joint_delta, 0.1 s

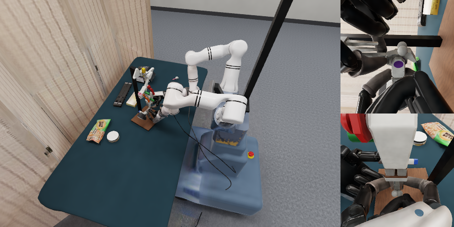R joints 98 -107 -9 -86 15 83 35, 468 -3 121, 35 79 -50, 92 -39 2, 14, tips 14 97 114, 4 114 148, -8 77 94, -25 82 78, -43 76 77. L joints -93 -87 3 -84 -30 19 -105, 481 25 102, 99 -10 1, 1 -2 -100, 15, tips 17 97 112, 44 112 139, 34 76 79, 51 74 70, 61 81 51. Camera 133 785 1053, 15 -63 -76, -97 -24 0

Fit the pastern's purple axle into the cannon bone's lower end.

R500500500499498500500486t500500500i500500500l500500500 L504503499501502494500485t500500500i500499500m500500500
